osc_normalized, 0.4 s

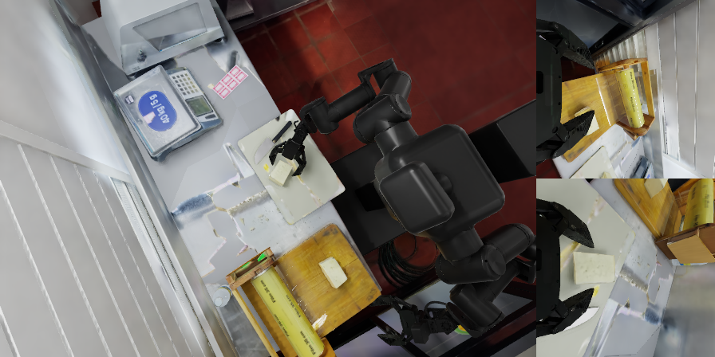R 259 -295 46, 55 35 -75, 53 -85 0, 93. L 259 333 253, 77 -23 -60, -26 -96 3, 95. Camera 431 -94 1454, -8 -14 -99, -89 46 0

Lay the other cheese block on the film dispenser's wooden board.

[0.003, 0.000, 0.015, -0.002, -0.003, 0.010, 0.27, 0.000, 0.000, 0.000, 0.000, 0.000, 0.000, -1.00]
